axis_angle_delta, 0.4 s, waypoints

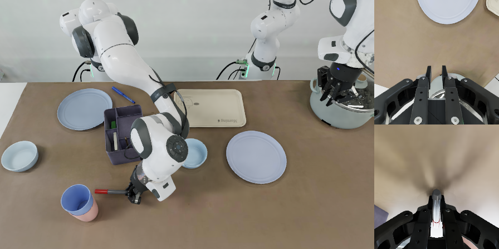R 703 -206 15, -1 -50 -87, 100 -2 0, 13. L 529 425 290, -1 7 -100, -90 -44 -2, 21. Camera 1041 -33 886, -58 3 -81, 3 100 2

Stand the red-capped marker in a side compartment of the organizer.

right position: -0.3 -0.1 0.0; rotation: -0.04 0.89 -0.45 0.6; gripper: 0.0
left position: 0.0 0.0 0.0; gripper: 2.1
